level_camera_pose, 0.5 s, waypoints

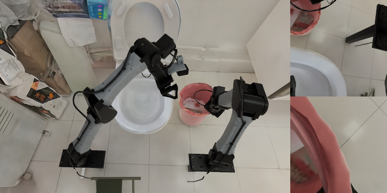R 437 980 402, 26 94 21, 68 -2 -73, 6. L 120 617 355, 54 82 -20, 16 -34 -93, 97. Camera 1245, 1 89 45, 100 -1 0
R609745350526594521568498427006 L530654339554582480516466407097

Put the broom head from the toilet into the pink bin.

R606756356516594529568510428000 L530654339554582480516466407098
